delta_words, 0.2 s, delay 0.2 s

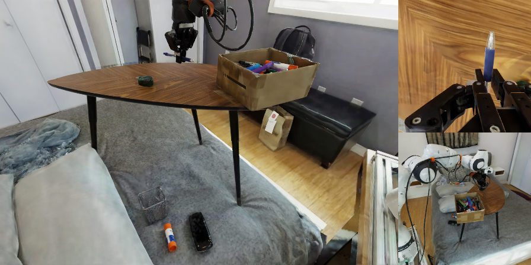R -57 193 669, -10 99 5, -60 -2 -80, 11. Camera 279, 1 60 80, 100 -2 0

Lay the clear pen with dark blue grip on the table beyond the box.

R left 16 down 46 away 15 tipaway 2 close 11
